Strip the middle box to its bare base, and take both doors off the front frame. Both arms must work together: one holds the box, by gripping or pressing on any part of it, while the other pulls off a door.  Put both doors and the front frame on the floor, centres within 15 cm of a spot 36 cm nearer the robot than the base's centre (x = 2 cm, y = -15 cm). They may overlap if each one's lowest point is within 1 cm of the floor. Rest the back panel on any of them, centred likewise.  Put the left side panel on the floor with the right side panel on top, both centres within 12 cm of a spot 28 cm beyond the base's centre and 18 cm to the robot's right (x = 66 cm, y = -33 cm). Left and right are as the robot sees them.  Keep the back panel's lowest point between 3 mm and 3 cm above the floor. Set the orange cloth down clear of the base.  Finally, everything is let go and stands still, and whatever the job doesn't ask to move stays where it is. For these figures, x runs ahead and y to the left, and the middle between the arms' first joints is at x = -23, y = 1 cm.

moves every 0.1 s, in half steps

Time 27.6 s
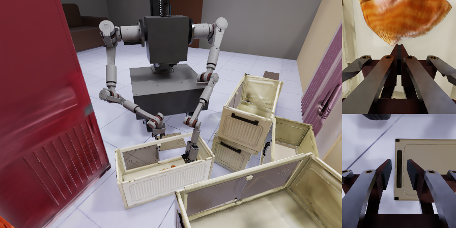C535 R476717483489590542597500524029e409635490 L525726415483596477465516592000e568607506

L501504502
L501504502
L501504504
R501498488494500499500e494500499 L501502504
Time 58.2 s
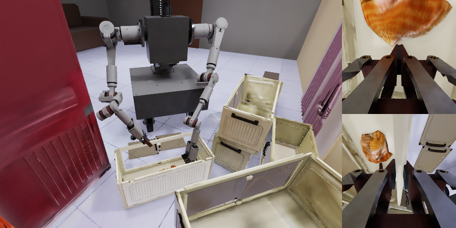C535 R471678426544589516468499595010e412634492 L524726415482596477465516592000e568608506

R500490498 L501504502
R500490498 L501504502
R500492500 L501502504
R497492497 L501502504
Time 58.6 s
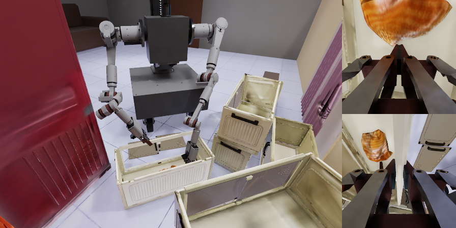C535 R471675426544588516468499595010e412634491 L524726415482596477465516592000e568607506

R492492498 L503504503
R494484499 L501504502
R498476500 L501504502
R502474507 L501502502
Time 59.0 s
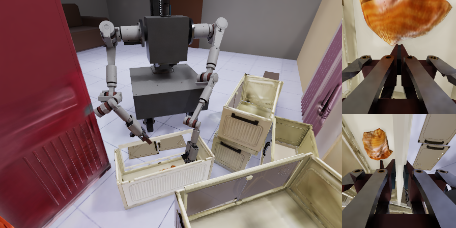C535 R471671426544588516468499595010e412633490 L524726415482596477465516592000e568607506

R501474511 L501502504
R501478511 L501504504
R501486504 L503504503
R500496500 L503504503
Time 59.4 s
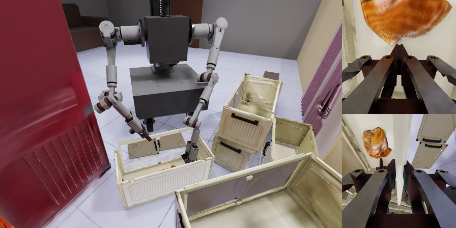C535 R470668428544588516468499595010e413633490 L524726415482596477465516592000e568608506

L501504502
L501502502
L501502502
L501504502
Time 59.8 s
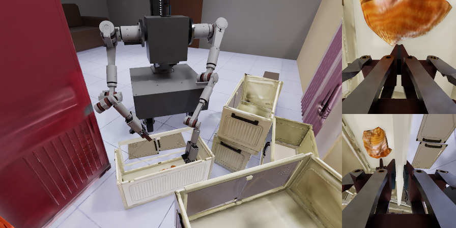C535 R470668428544588516468499595010e413633490 L524726415482596477465516592000e568607506

L501504502
L501502502
L503502505
L503504505
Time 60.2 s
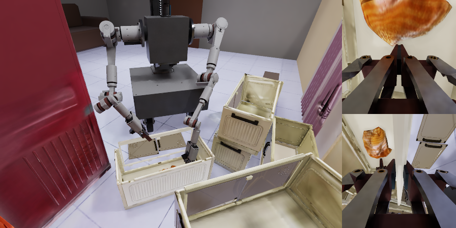C535 R470668428544588516468499595010e413633490 L524726415482596477465516592000e568608506

L501504502
L501504502
L501502502
L501502502
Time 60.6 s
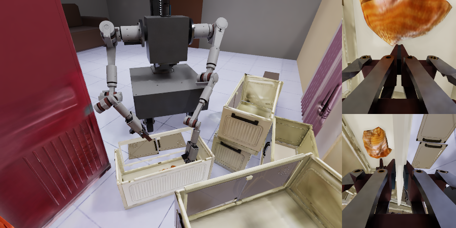C535 R470668428544588516468499595010e413634490 L524726415482596477465516592000e568607506

L501504502
R500504508e497508512 L501504504
R494516532495500497491e491524543 L503504505
R485530558491502496491e481542582 L503504503
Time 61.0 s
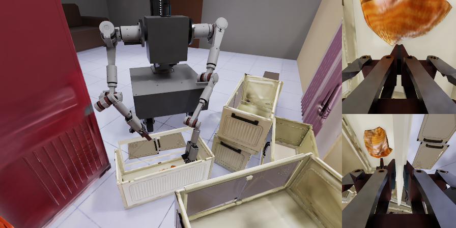C535 R470669431545588512469503595010e411636496 L524726415482596477465516592000e568607506

R476538585489502495491e474550611
R473534598487500495491e469548628 L501502502
R470526604487502495491e468538634 L501504502
R471516600488502497491e470526626 L503504505
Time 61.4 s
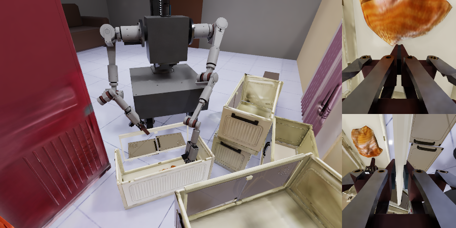C535 R464674450549587503470513594010e406645520 L524726415482596477465516592000e567607505

R475508582492500500491e476516601 L501502502
R485502552494500499491e486506563 L501504502
R495500519e495502528 L501502504
R499502506 L501504504
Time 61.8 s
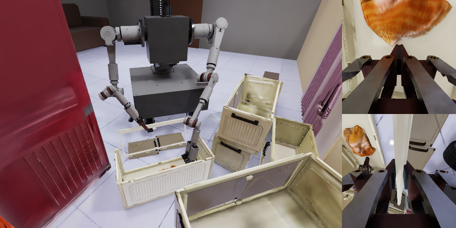C535 R461675460549587500470517594010e403647533 L524726415482596477465516592000e568607506

L503504503
L503502503
L501504502
L501504502
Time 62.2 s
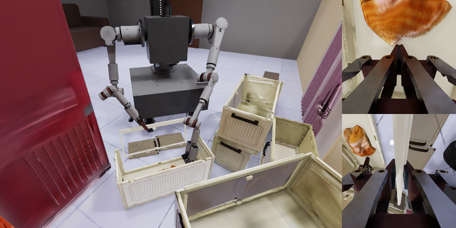C535 R461675460550587500470517594010e403647533 L524726415482596477465516592000e568607506

L501502502
L501504504
L503504505
L501504502
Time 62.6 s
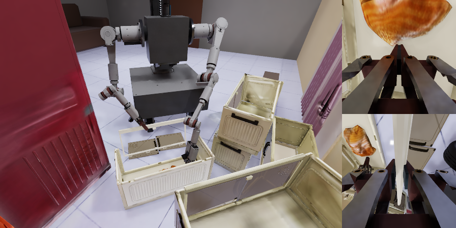C535 R461675460550587500470517594010e403647533 L524726415482596477465516592000e568608506

L501504502
L501502502
L501504504
L501504504
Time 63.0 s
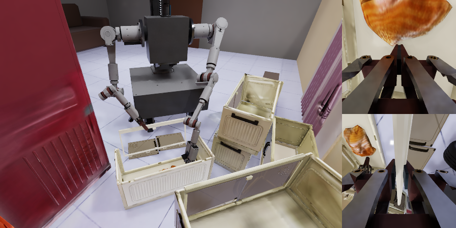C535 R461675460550587500470517594010e403647533 L524726415482596477465516592000e567607506

L503504503
L501502502
L501502502
R502502500e500500502 L501504502
R505508503495494495491e496500517 L501504504
R510516511489490487491e487502542 L501502504
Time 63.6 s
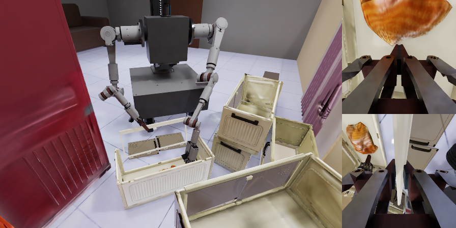C535 R462675459551586499468520593010e403647534 L524726415482596477465516592000e568607506

R512524518486488484491e481500565 L501504502
R509526523480488481491e478496579 L503504503
R502526523476490480491e473492592 L501502502
R494528525474492481491e471486598 L503504503
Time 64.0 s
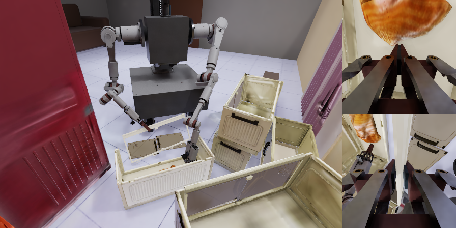C535 R465680462565575489464543583010e397646553 L524726415482596477465516592000e568607506

R484526521471494482491e471480600 L501502502
R470524519472500487491e471474600 L501504504
R459522516473504491491e472468596 L501504502
R451522514474506496491e473464590 L501504502
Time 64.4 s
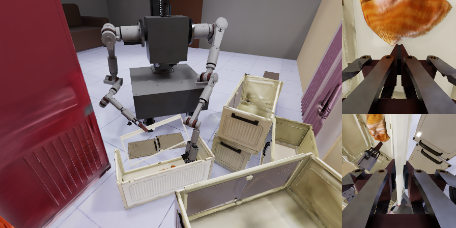C535 R460684465572565476468562572010e392641570 L524726415482596477465516592000e567607506

R447520513476508498491e475464580 L501502504
R450516512481508501491e481466567 L503504505
R458514512489508503491e486474548 L503504503
R473508508493504502491e491484529
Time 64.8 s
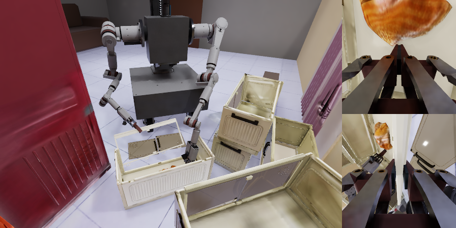C535 R449687466570561462472572563010e388635584 L524726415482596477465516592000e568607506

R490504506e497494512 L501504502
L501504502
L501502504
L503504505
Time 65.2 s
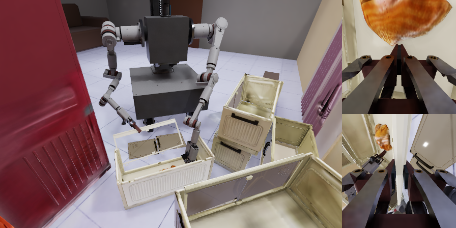C535 R448688467569561461472572563010e388634585 L524726415482596477465516592000e568607506

L503504503
L501502502
L501504502
L501504502
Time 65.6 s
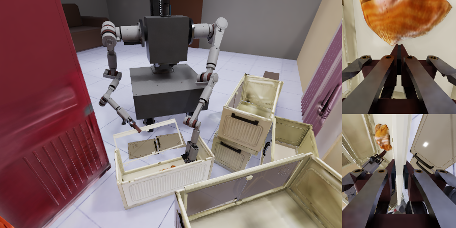C535 R448688467569561461472572563010e388634585 L524726415482596477465516592000e568607506

L501502502
L501502504
L501504504
L503504503
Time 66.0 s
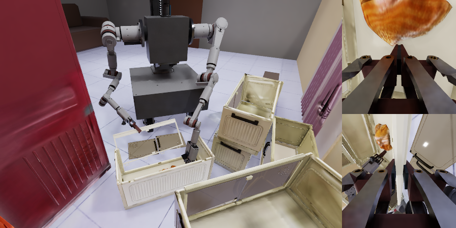C535 R448688467569561461472572563010e388634585 L524726415482596477465516592000e568607506

L501502502
L501504502
L501504502
L501502502
L503504505
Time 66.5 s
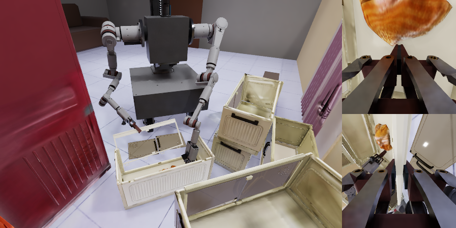C535 R448688467569561461472572563010e388634585 L524726415482596477465516592000e567607505

R503502503499500498491e500498502 L503504503
R509504504495498495491e497496505 L501504502
R514510510492494492491e490494508 L501502502
R515516512488494489491e485492511 L501502504
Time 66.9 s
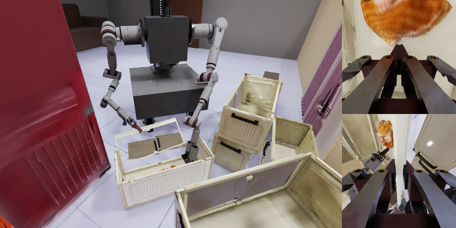C535 R450688467573555459474578557010e386633587 L524726415482596477465516592000e568607506

R511524515486496488491e482488514 L501504504
R504532517488498491491e479486517 L501504502
R493538519489502493491e477486517 L501502502
R483544518489506495491e477484517 L501502502
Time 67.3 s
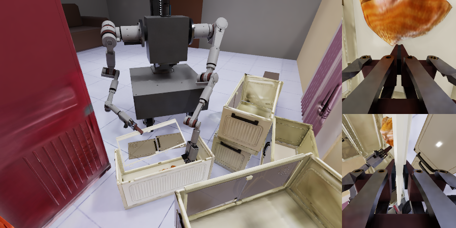C535 R451693469576546455478584549010e383631589 L524726415482596477465516592000e568607506

R475550518492508498491e480486515 L503504503
R473550518496506501491e482488512 L501504502
R475540516497506503491e487490509 L501504502
R483524510e492492508 L501502504
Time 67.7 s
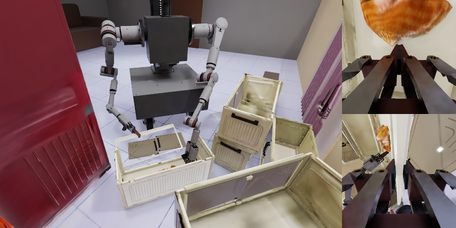C535 R445703472574544448481587546010e379628592 L524726415482596477465516592000e567607505

R494510507e497498503 L501502504
L503504503
L501504502
L501504502
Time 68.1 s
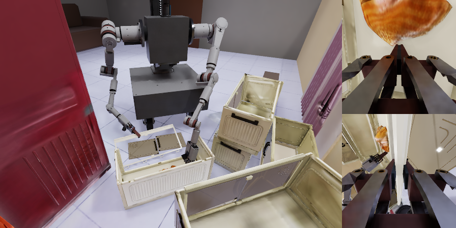C535 R444704473573545448481586547010e379628593 L524726415482596477465516592000e568607506

L501502502
L501502502
L501504502
L501504504
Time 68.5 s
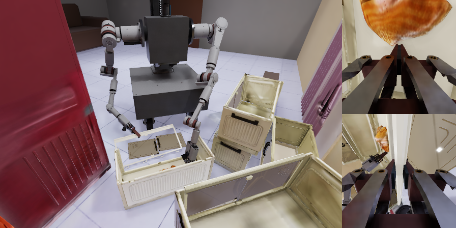C535 R444704473573545448481586547010e379628593 L524726415482596477465516592000e567607505

L501502504
L503504503
L503504503
hold
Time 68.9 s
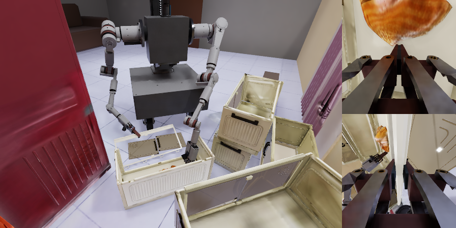C535 R444704473573545448481586547010e379628593 L524726415482596477465516592000e568607506

L501504502
L501504502
L501502502
L501504504
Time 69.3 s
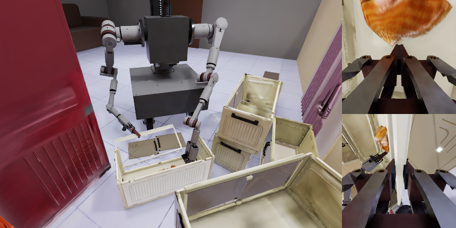C535 R444704473573545448481586547010e379628593 L524726415482596477465516592000e567607506

L501504502
R499512504500500500536 L501502502
R498522508500500500536 L501502504
R496526509500500500529 L501504502
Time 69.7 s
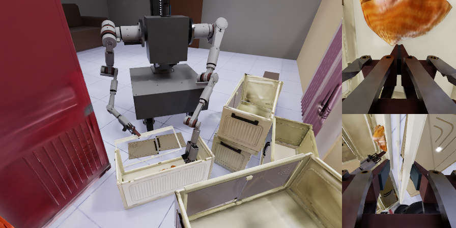C535 R444708475573545449480586547039e379628593 L524726415482596477465516592000e568607506

R496526509500500500510 L503504503
R497520505 L501502504
R496518507 L501504504
R495520513 L501504502
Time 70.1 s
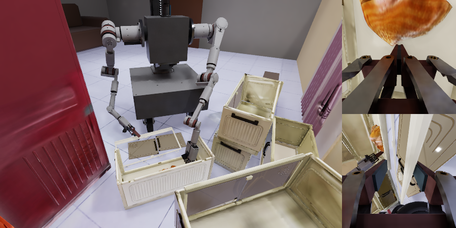C535 R443712477573545449480586546044e381629592 L524726415482596477465516592000e568607506

R494522515 L501504502
R492524515 L501502502
R493524513 L503502503
R495518511 L501504502
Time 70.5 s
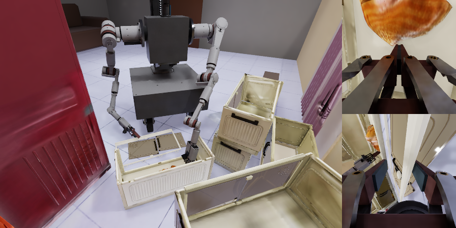C535 R442717480573545449480586547044e382629593 L524726415482596477465516592000e568607506

R492508515 L501504504
R489502520 L501502504
R486500521 L503504503
R489500520 L501504502
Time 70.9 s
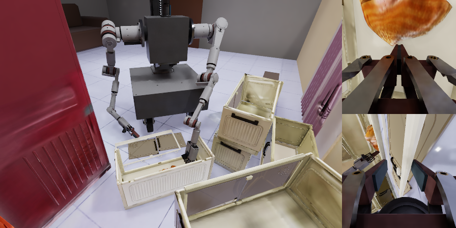C535 R440717483573544449480586546044e382628594 L524726415482596477465516592000e568607506

R490500516 L501504502
R493500511 L501504502
R492490506 L501502504
R488478505 L503502505
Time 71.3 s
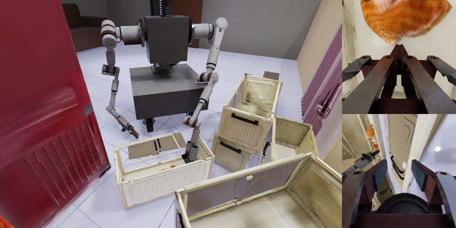C535 R438715485574544448481586546044e381626596 L524726415482596477465516592000e568607506

R488474505 L503504503
R486476505 L501504502
R486476505 L501504502
R491480504 L501502502
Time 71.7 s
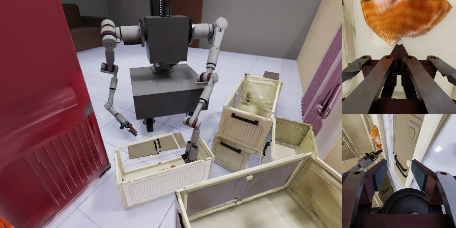C535 R436710486574544448481587546044e379624599 L524726415482596477465516592000e567607506

R495492503 L501502504
L501504502
L501504502
L501502504
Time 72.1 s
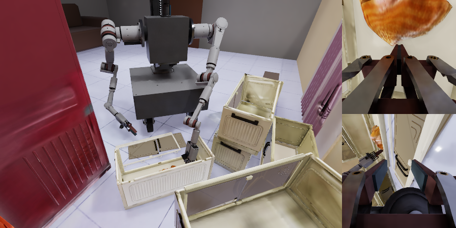C535 R436709486574544448481587546044e378623599 L524726415482596477465516592000e567607505

L503504503
L503504503
L501502502
L501504502
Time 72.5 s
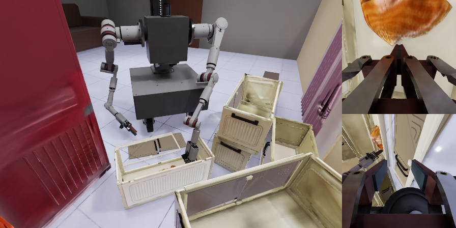C535 R436709486574544448481587546044e378623599 L524726415482596477465516592000e568607506

L501504504
L501502504
L501504502
L501504502
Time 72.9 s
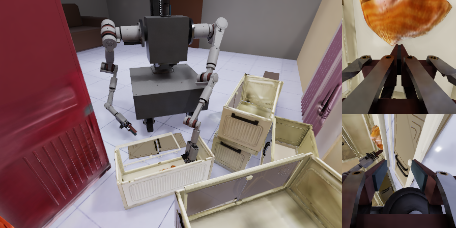C535 R436709486573544448481587546044e378623599 L524726415482596477465516592000e568607506

L501502504
L503504503
L501504502
L501502502
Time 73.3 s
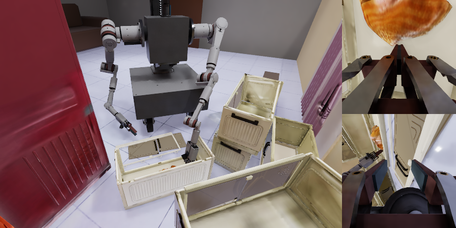C535 R436709486573544448481587546044e378623599 L524726415482596477465516592000e568607506

L503504503
L501504504
R505498495e503502497 L501502504
R518496488501498496500e507510489 L501504502
R533492477502496492500e512522478 L501504502
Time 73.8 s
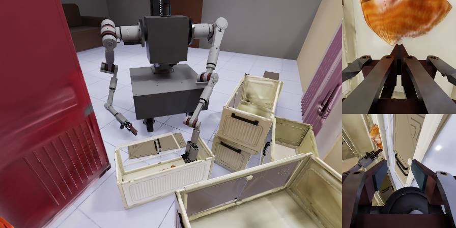C535 R436710486574544449481586547044e379623599 L524726415482596477465516592000e568607506

R549486463504494491500e515530465
R561482454507492489500e520538454 L503504503
R572478444507490487500e523544442 L501504502
R582474438509488488500e528548431 L501502504
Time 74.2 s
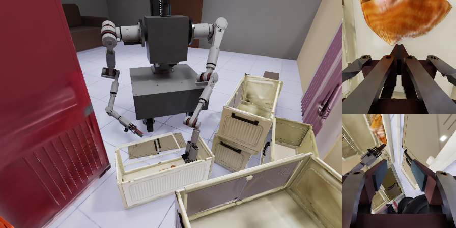C535 R451705476581540457485584552044e383632587 L524726415482596477465516592000e567607505

R585470433511486490500e532548422 L501502504
R587466427513486491500e535548412 L501504502
R586464423516488494500e539544403 L503504503
R584462420517488498500e541540397 L503504503
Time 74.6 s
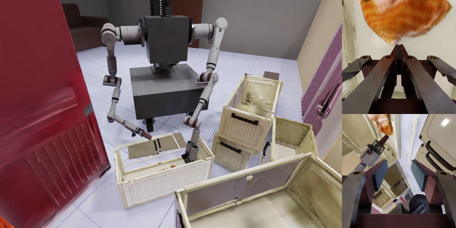C535 R469699462587540471484578561044e391641568 L524726415482596477465516592000e568607506

R580458419518488501500e543534389 L501504502
R573454417518490502500e544526385 L501502502
R563454415519494507500e544518385 L501502504
R555454413518496511500e544510385 L501504504
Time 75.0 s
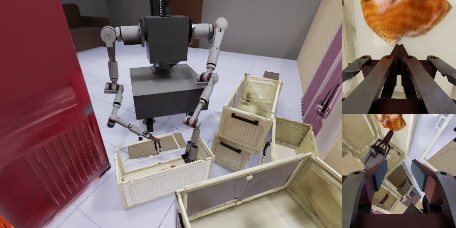C535 R482692447587546482479568570044e399647548 L524726415482596477465516592000e568607506

R547450413517500513500e543502387 L501504502
R538448415517504515500e542496391 L501504502
R531448419514506516500e541488397 L501502502
R524446422513508516500e537484404 L503502503
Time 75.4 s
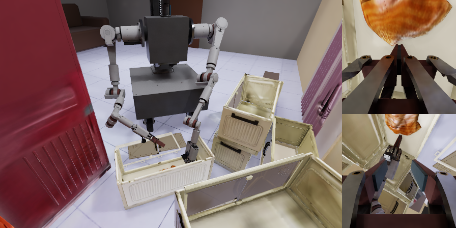C535 R490682429580559488473553581044e408645524 L524726415482596477465516592000e568607506

R518448428513508516500e533480411 L503504503
R512450435511510513500e530478423 L501504504
R507454442508512510500e524480438 L501504504
R503462455506510510500e519482451 L501504502
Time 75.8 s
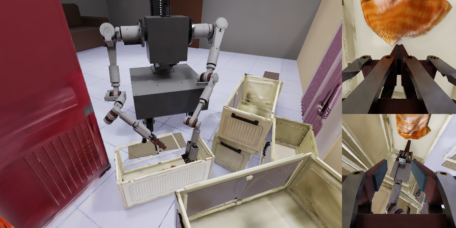C535 R492673416573567487475543587044e413642509 L524726415482596477465516592000e568607506

R502474469504506507500e513486464 L501502502
R503482480e509492480 L501502504
R502492492e504496493 L503504503
L503504503
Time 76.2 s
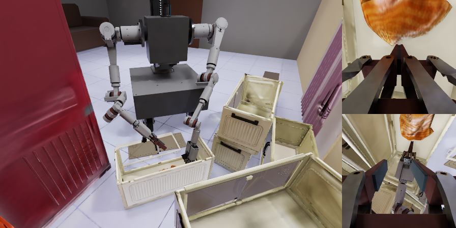C535 R492670413571569487476542588044e415640505 L524726415482596477465516592000e568607506

L501504502
L501504502
L501502504
L501502504
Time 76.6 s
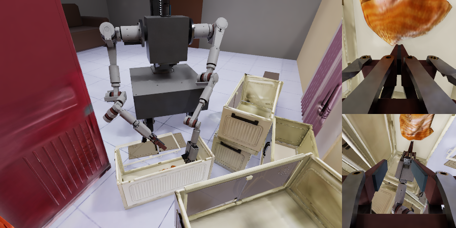C535 R492670413571569487476542588044e415640505 L524726415482596477465516592000e568607506

L501504502
L501504502
L501502502
L501502502
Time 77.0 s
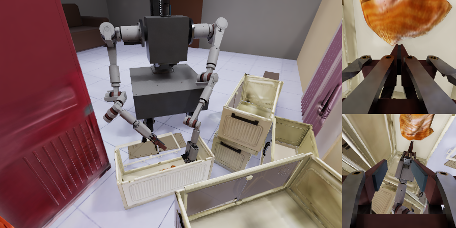C535 R492670413571569487476542588044e415640505 L524726415482596477465516592000e568607506

L503504503
L501504502
L501504504
L501504504
L501504502
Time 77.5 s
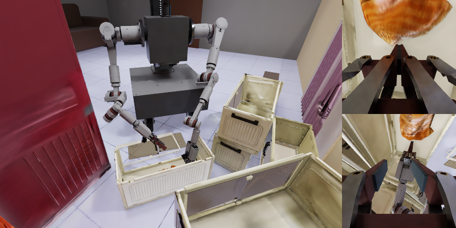C535 R492670413571569487476542588044e415640504 L524726415482596477465516592000e568607506

L503502503
R501502494e501498494 L501502504
R506504477503500503500e507488473 L501504504
R512506453506500508500e514474444 L501504502
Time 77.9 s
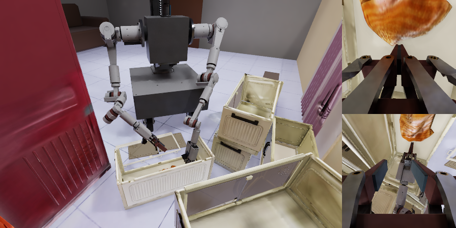C535 R492671411570570488475540588044e416639502 L524726415482596477465516592000e568608506

R515502432508500510500e518460420 L501504502
R516498421509500513500e520446406 L501502502
R513492415509500515500e522432398 L503504503
R508484413508500517500e522420396 L503504505
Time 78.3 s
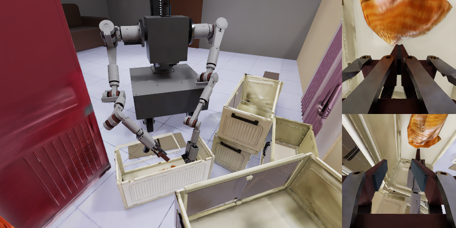C535 R496671394562578494471530591044e421626481 L524726415482596477465516592000e568607506

R502478418508500517500e521412400 L501502502
R498470427508500517500e521406408 L501504502
R493468438508500517500e518408422 L501504502
R490468450507500514500e514418437 L501504504
